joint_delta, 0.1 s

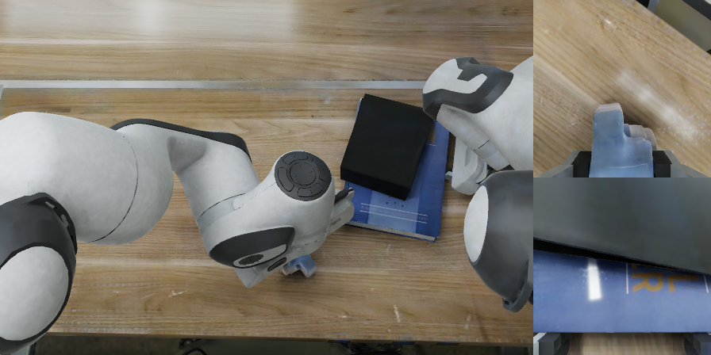R joints -7 43 -3 -106 33 144 -70, 620 -332 18, 5 29 -96, 98 -20 -1, 78. L joints 11 36 -41 -130 47 149 121, 419 -50 49, 0 0 -100, -58 81 0, 37. Camera 80 -9 1040, 43 0 -90, 1 -100 0

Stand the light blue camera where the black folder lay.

L510490488496488494508493
